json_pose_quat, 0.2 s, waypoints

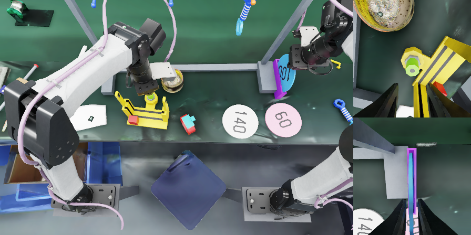R 423 -361 135, 25 1 -97, 2 -100 0, 13. L 348 115 108, 2 -1 -100, -93 -37 -1, 34. Camera 55 3 715, 30 2 -95, 2 -100 -2
{"right": {"position": [0.423, -0.361, 0.135], "rotation": [0.002, -0.992, -0.011, -0.126], "gripper": 0.013}, "left": {"position": [0.348, 0.115, 0.108], "rotation": [0.000, -0.828, 0.560, -0.011], "gripper": 0.034}}

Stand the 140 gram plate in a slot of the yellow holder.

{"right": {"position": [0.423, -0.361, 0.138], "rotation": [0.000, -0.992, -0.012, -0.127]}, "left": {"gripper": 0.035}}
